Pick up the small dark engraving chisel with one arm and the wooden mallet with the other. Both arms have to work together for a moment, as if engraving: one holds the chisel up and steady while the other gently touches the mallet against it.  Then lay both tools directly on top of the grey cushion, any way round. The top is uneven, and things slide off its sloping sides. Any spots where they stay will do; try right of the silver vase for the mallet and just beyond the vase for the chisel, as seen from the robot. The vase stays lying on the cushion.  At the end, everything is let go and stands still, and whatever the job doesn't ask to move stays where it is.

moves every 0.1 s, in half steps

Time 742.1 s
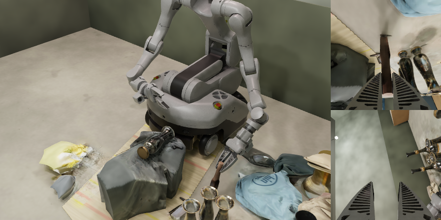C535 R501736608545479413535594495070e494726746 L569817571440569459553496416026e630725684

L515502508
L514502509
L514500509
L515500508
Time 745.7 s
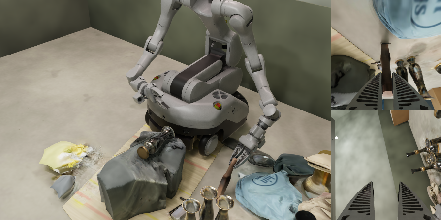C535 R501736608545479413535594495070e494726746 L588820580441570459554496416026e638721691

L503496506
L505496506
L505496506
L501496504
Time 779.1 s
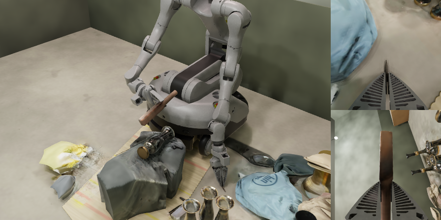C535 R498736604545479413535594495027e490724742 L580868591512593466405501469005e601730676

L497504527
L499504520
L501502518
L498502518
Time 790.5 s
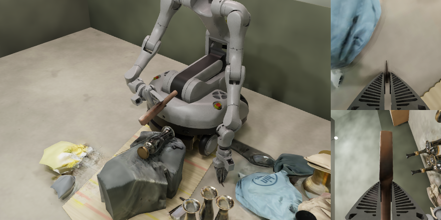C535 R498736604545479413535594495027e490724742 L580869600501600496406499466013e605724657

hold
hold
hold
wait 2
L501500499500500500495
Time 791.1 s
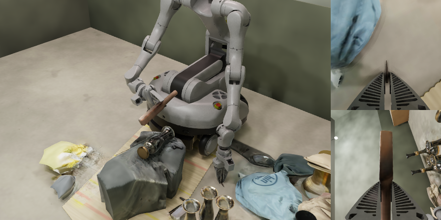C535 R498736604545479413535594495027e490724742 L580869600501600496406499466011e605724656

L501500499500500500495
L501500504501500499495
L501502507501500499495
L500500506
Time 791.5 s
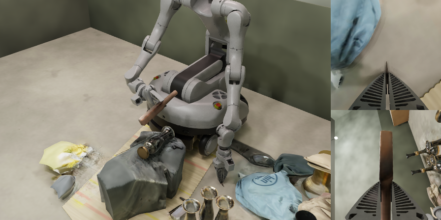C535 R498736604545479413535594495027e490724742 L580869600501600496406500466005e605724656

hold
hold
L501500501501500501506
L501500501
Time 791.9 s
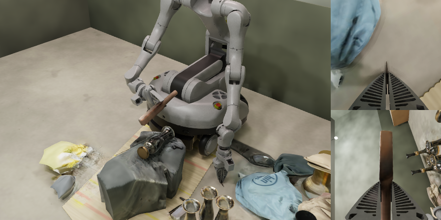C535 R498736604545479413535594495027e490724742 L580869600501600496406500467005e605724656

hold
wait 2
L499500501499500499508
hold
L497500500497500500500
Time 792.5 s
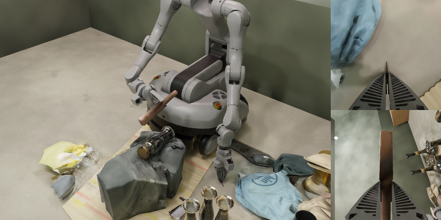C535 R498736604545479413535594495027e490724742 L580869600501600496406500467005e605724658

L500498497494500500500
L500500500493500498500
L500500503494500497500
L499500501492500497500
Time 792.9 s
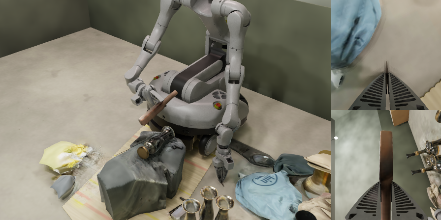C535 R498736604545479413535594495027e490724742 L580869600502600492406499467005e605726662

L499500501492500497500
L501500501492500497500
L501498501492500497500
L501498501492500497500
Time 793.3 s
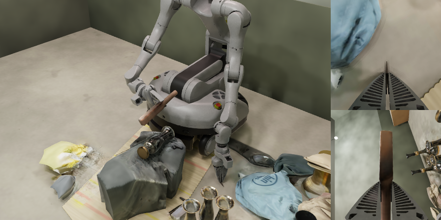C535 R498736604545479413535594495027e490724742 L579869600504599487406499466005e605728667

L503500503493502495500
L504500502493502495500
L504498502492500497500
L504498502492500497500
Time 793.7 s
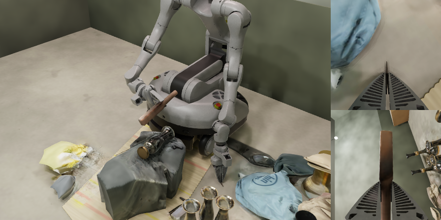C535 R498736604545479413535594495027e490724742 L579869600505598482406499466005e605729672

L504498502493500495500
L504498502493500495500
L504498502492502497500
L504498502492502497500
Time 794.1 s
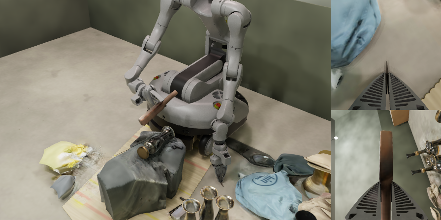C535 R498736604545479413535594495027e490724742 L579869600507597478406499467005e605730675

L504498502492500497500
L504498502492500497500
L504498502492500497500
L504498502493500495500
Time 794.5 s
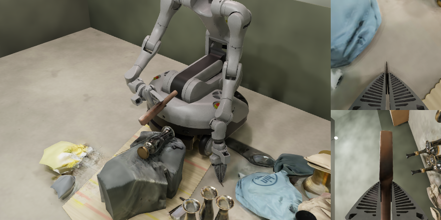C535 R498736604545479413535594495027e490724742 L579869600509596473406499466005e605731679

L504498502493500495500
L504496502492500497500
L504496502492502497500
L503498503
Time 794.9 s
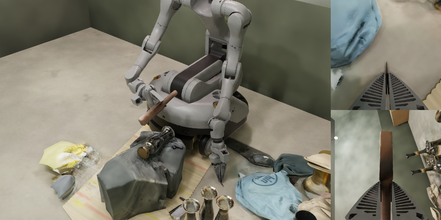C535 R498736604545479413535594495027e490724742 L579869600510595469406499467005e604731681

hold
hold
hold
hold
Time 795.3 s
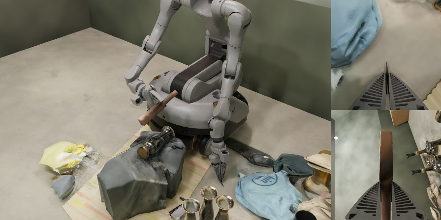C535 R498736604545479413535594495027e490724742 L580869600511594469406499467005e604731682

hold
hold
hold
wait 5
L501498499503500500500
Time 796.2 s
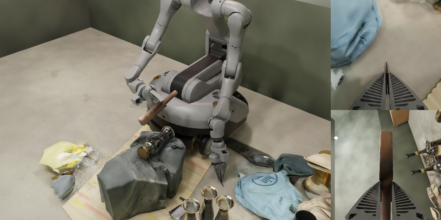C535 R498736604545479413535594495027e490724742 L580869601511594469406500467005e604731682

L501498499504500502500
L500498497506498503500
L496498498507498505500
L497498500510500505500
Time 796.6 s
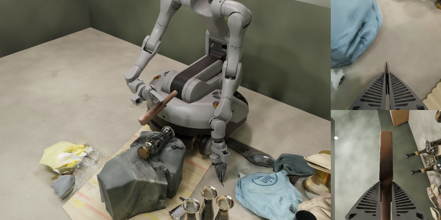C535 R498736604545479413535594495027e490724742 L580868600509596472406500467005e605731680

L499500499510500505500
L499500499508500503500
L497500500508500503500
L497500500508500503500
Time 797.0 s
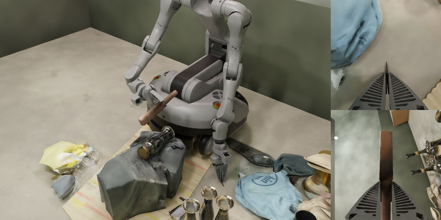C535 R498736604545479413535594495027e490724742 L580868600508597477406500467005e605730677

L497500500508500503500
L497500500510498505500
L497500500510498505500
L497500500510500502500
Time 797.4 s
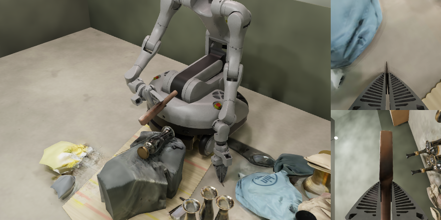C535 R498736604545479413535594495027e490724742 L580869600506598482406500467005e605729672

L497498500508500503500
L496498498510500505500
L497500500510500505500
L494498497507500505500
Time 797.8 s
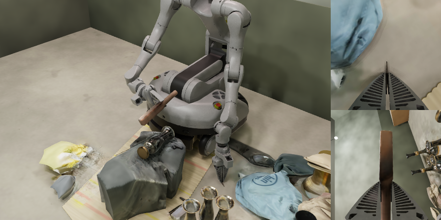C535 R498736604545479413535594495027e490724742 L581869600505599488406500467005e605728667

L494498497507500505500
L493498498510500505500
L493498498510500505500
L492496497508498506500
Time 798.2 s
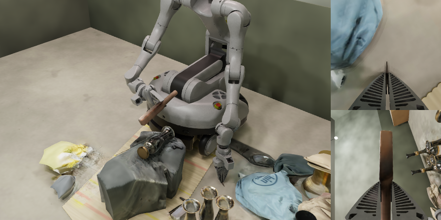C535 R498736604545479413535594495027e490724742 L581869601503600493406501467005e605725660

L492496497508498506500
L492498497508500506500
L492498497507500505500
L494496497
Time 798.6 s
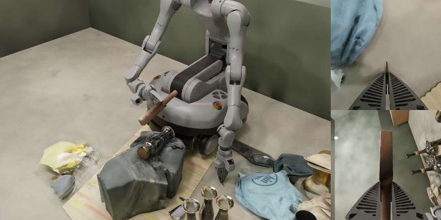C535 R498736604545479413535594495027e490724742 L581869600501600498406500467005e605722654

L494496497
L496498498
L497498500
hold
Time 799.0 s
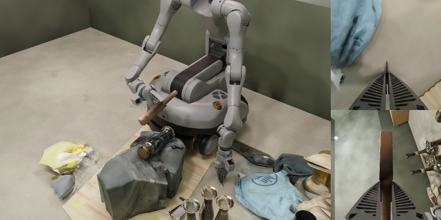C535 R498736604545479413535594495027e490724742 L580869600500600498406500467005e604722654

hold
hold
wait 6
L499502499
hold
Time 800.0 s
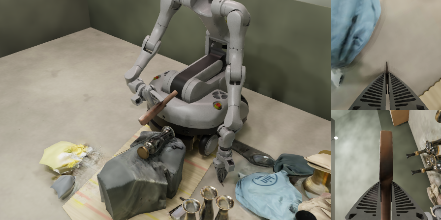C535 R498736604545479413535594495027e490724742 L580869600500600499406499467005e604722653

hold
hold
L501502499
hold
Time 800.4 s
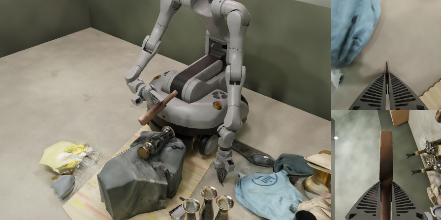C535 R498736604545479413535594495027e490724742 L580869600500600498406499467005e604722653

hold
hold
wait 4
L500502500
hold
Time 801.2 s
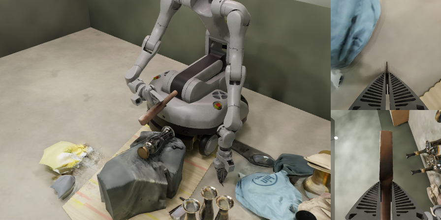C535 R498736604545479413535594495027e490724742 L580869600500600498406500467005e604721652

hold
hold
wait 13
L501498501
L501496501
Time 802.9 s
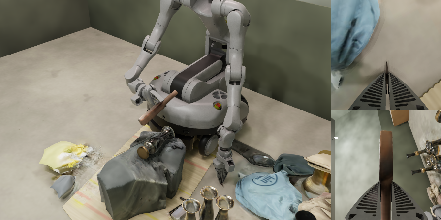C535 R498736604545479413535594495027e490724742 L580869599500600497406499467005e604722653

L501496507
L498494510
L495492510
L497496511
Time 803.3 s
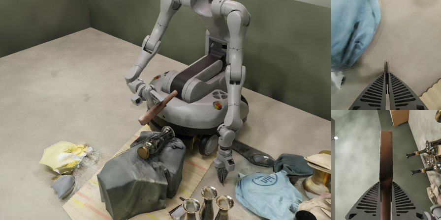C535 R498736604545479413535594495027e490724742 L580867599501600497406500467005e605723655

L497502511
L498502510
L497502508
L496500504
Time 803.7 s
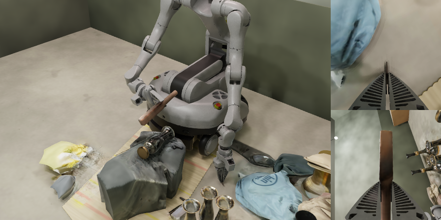C535 R498736604545479413535594495027e490724742 L580868599500600498406500467005e605723655

L498500504
L500500506
hold
hold
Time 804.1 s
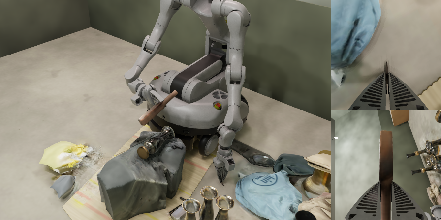C535 R498736604545479413535594495027e490724742 L580868600500600498406500467005e605723656

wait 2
R499506501502500509490 L500488500
R497514506505500520490 L499476499
R493518507506502524490 L497472500
R494518505505500517490 L499482501
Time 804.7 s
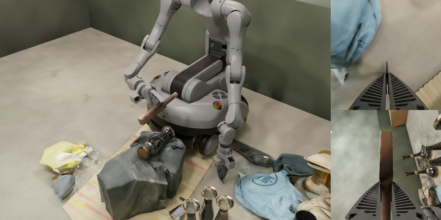C535 R498739605548487413523597498027e489725745 L580863600500600498406500467005e606725660

R495516507503500516490 L496482501
R494516505503500519490 L494476500498498504500
R494514505503500519490 L490472498497498506500
R493518507506502519490 L494474500
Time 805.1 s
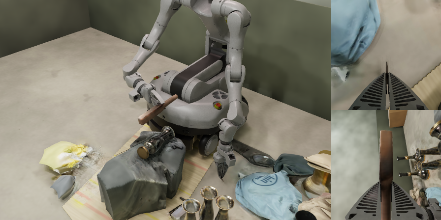C535 R498741606550496413511599501027e487725748 L579858599498600497406497466005e606727665

R494516505505502517490 L490476498496498504500
R494514505502500514490 L486476496495498507500
R494514505502500514490 L489476499495498507500
R496512504503500516490 L487474495495498507500
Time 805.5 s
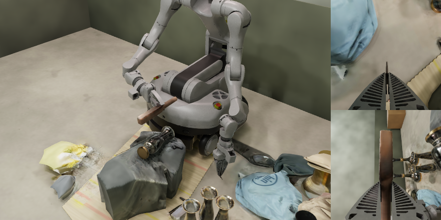C535 R497744607550503413500600503027e486725751 L576853598494600494407492464005e606729671

R497512503505500514490 L486476496495496507500
R494512503502502511490 L487480498496498504500
R493510504502502511490 L489480499496498504500
R494512505504502513490 L487478498495496507500
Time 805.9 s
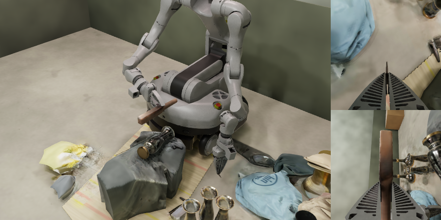C535 R497746607549510414491599506027e486725753 L573848597490599490408487462005e606730675

R493512504502500514490 L487476495495496507500
R493512504502500514490 L486476496497498506500
R494510503504500513490 L485474495495498507500
R497508503502500511490 L487478495497498506500
